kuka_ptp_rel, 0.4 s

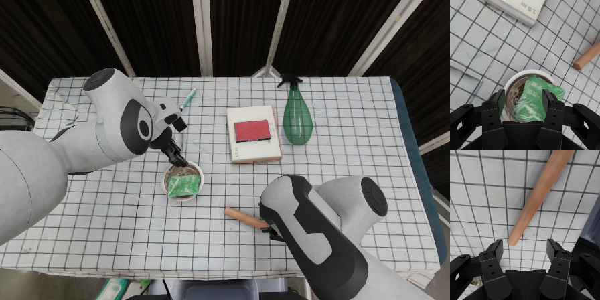R joints -15 -19 26 -168 60 142 2, 312 -151 122, 3 42 -91, -100 -2 -4, 58. L joints -3 11 -9 -131 -27 136 24, 487 90 137, -12 -32 -94, -85 -45 27, 49. Camera 218 -32 838, 38 -2 -93, -2 -100 1

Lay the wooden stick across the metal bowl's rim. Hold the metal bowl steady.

R: PTP_REL {A1 -1.49, A2 -1.72, A3 -3.05, A4 -4.32, A5 4.18, A6 0.82, A7 -0.49}
L: PTP_REL {A1 1.40, A2 1.25, A3 -0.95, A4 0.17, A5 -4.63, A6 2.03, A7 12.47}
L: GRIP(49.6)
